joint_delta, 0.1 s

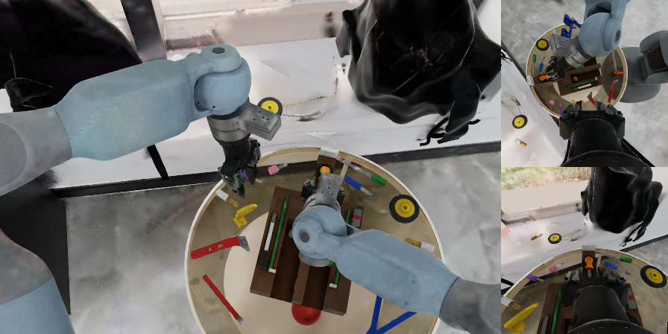R joints -151 -73 96 91 129 0 57, 609 30 124, 65 10 -75, 15 -99 0, 42. L joints -72 -54 107 -88 -56 22 72, 459 162 302, -16 -21 -97, -98 13 13, 37. Camera 129 17 1232, 37 15 -92, 39 -92 0

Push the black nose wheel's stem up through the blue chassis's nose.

R496497497495496502496499 L500500500500500500500499
